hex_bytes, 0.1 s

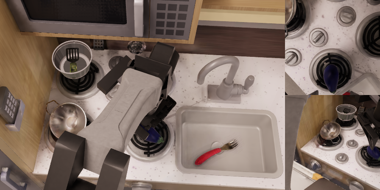R 27 783 335, -12 98 18, 66 -5 75, 63. Camera 870, 0 88 47, 100 0 0

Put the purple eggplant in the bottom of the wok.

80B7FC8028008037F7237
